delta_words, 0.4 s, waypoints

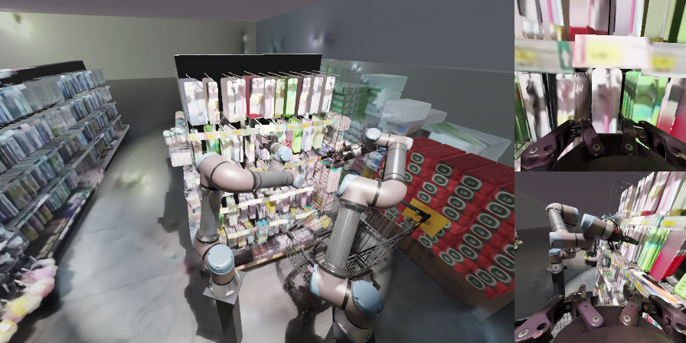R 413 605 1051, -92 40 -3, -9 -14 99, 79. L 58 550 1211, -31 23 92, 94 -2 33, 54. Camera 1823, 0 54 84, 100 0 0

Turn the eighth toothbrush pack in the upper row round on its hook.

R right 0 L right 14 down 2 near 36 open 15
